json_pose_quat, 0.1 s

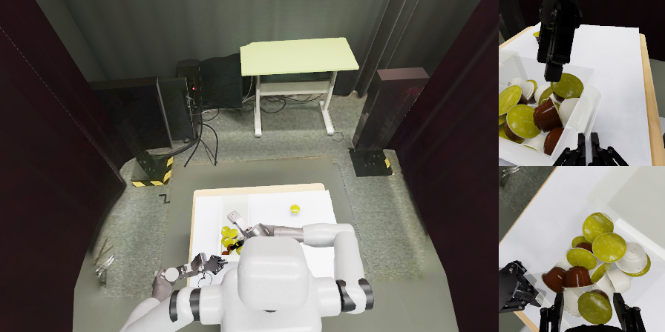R 314 103 137, 20 40 -90, 61 -76 -20, 62. L 243 169 75, 25 -91 -34, -96 -27 0, 7. Camera -109 47 1405, 57 -2 -82, -5 -100 -2
{"right": {"position": [0.314, 0.103, 0.137], "rotation": [0.162, -0.925, -0.303, -0.160], "gripper": 0.062}, "left": {"position": [0.243, 0.169, 0.075], "rotation": [0.349, 0.652, -0.493, 0.458], "gripper": 0.007}}

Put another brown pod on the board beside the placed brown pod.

{"right": {"position": [0.305, 0.119, 0.137], "rotation": [0.163, -0.925, -0.304, -0.159], "gripper": 0.061}, "left": {"rotation": [0.349, 0.653, -0.493, 0.458], "gripper": 0.000}}
